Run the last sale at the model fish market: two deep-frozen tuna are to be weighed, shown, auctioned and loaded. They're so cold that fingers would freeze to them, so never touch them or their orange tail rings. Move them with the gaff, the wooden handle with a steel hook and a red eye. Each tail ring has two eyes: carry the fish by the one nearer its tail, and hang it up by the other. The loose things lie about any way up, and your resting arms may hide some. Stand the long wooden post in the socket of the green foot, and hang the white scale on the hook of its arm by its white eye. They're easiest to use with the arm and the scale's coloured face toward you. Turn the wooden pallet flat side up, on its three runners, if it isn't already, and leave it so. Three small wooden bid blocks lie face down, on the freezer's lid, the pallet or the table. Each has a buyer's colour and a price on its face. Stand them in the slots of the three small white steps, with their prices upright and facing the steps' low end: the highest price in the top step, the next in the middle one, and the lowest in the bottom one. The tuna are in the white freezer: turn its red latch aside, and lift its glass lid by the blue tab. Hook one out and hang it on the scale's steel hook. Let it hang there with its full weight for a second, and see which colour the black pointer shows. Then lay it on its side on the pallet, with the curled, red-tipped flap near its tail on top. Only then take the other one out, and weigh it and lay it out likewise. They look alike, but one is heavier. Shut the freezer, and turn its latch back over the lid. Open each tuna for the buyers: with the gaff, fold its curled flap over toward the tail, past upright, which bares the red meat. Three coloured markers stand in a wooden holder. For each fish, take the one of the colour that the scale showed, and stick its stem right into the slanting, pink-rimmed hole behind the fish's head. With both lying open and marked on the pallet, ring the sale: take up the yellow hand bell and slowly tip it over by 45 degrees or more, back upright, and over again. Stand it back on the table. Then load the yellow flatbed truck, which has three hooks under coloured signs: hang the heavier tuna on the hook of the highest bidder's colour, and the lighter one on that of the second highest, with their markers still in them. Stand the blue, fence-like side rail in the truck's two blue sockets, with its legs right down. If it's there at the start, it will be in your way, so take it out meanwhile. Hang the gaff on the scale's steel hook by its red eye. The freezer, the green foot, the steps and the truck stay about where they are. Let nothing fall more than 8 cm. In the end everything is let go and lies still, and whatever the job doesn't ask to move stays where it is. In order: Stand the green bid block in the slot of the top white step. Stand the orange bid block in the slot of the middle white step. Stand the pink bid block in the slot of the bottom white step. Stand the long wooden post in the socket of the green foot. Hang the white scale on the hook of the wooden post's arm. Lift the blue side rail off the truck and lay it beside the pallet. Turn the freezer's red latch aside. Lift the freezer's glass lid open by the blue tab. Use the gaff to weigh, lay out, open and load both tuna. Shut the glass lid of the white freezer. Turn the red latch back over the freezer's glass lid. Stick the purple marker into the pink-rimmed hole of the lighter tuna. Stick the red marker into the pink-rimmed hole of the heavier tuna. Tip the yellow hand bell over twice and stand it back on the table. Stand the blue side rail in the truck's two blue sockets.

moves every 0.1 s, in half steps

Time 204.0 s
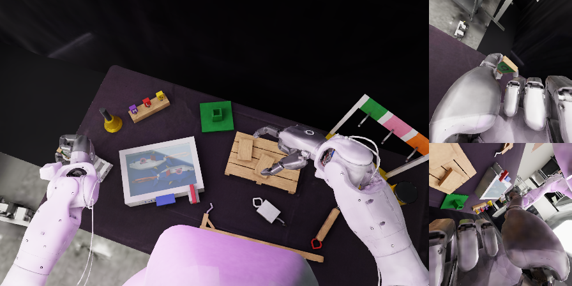C570 R530706317437577487511493401090e598679228 L384728330415533542545502589041e385692217

L500508500e509510496
L500506502e511512495
L500508500
L502508500
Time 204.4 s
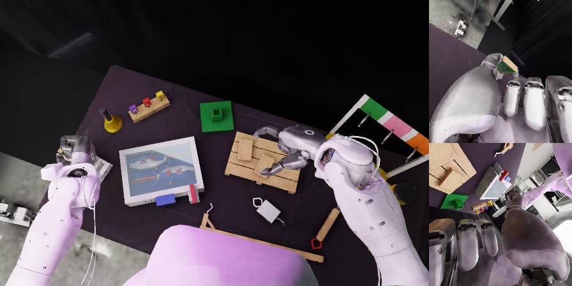C570 R530706317437577487511493401090e598679228 L384730330416533542545502589041e387694217

L502508500
L500506500
hold
hold
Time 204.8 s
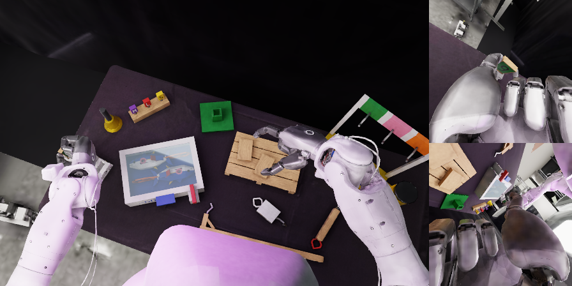C570 R530706317437577487511493401090e598679228 L383731330415532542545502589041e387694217

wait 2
L502502500500500498527
L502502500500500498527
L502502500498502499520
hold
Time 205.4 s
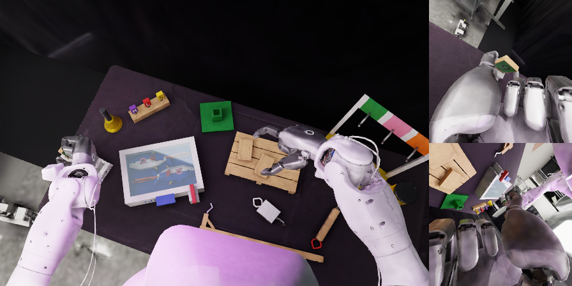C570 R530706317437577487511493401090e598679228 L384731330416534543546502589061e387694217

hold
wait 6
L515496492e505506495
L544484479e513512487
L548482476e515512486
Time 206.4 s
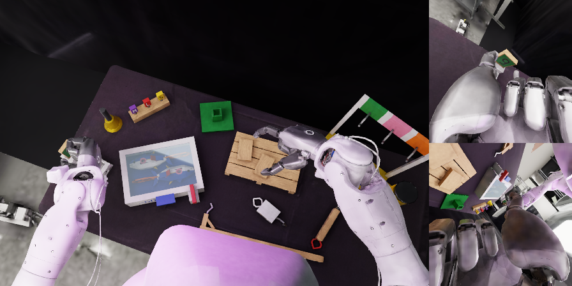C570 R530706317437577487511493401090e598679228 L390729327416533543546502589062e388695215

L521492487e508506492
L501500498
L498500500
hold
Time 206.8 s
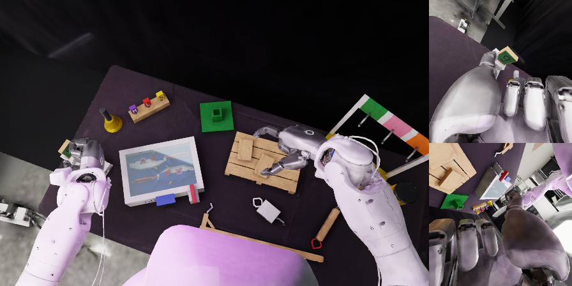C570 R530706317437577487511493401090e597679229 L391728326416534543546502589062e389696214

hold
R497514505501502496500e495502505
R491550521498506482500e482510521
R485588539494512465500e462518540
R480608546495516452500e446522550
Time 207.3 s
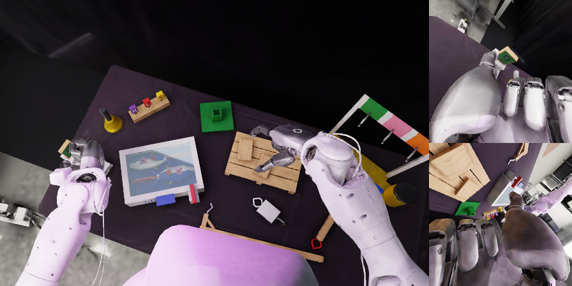C570 R528720323453588489502489401090e592681234 L391728326416534543546502589062e389696214

R479610548499516447500e436524552
R480596546505514445500e432520551
R483574541508512449500e435516545
R485546532509508459500e444512534
